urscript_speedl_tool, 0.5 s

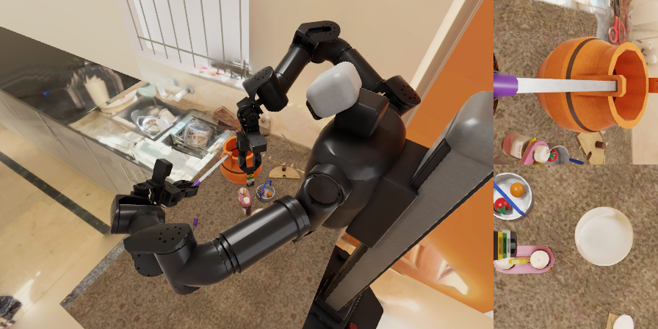R 9 738 629, 2 99 -12, -96 -1 -27, 26. L -204 784 588, 49 57 66, 80 0 -60, 19. Camera 987, 0 75 66, 100 0 0

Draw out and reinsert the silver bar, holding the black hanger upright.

speedl(in_tool([-0.009, -0.001, 0.047, 0.00, 0.00, 0.00]), a=5) # right
rq_move(255) # right
speedl(in_tool([0.000, 0.000, 0.000, 0.00, 0.00, 0.00]), a=5) # left
rq_move(255) # left
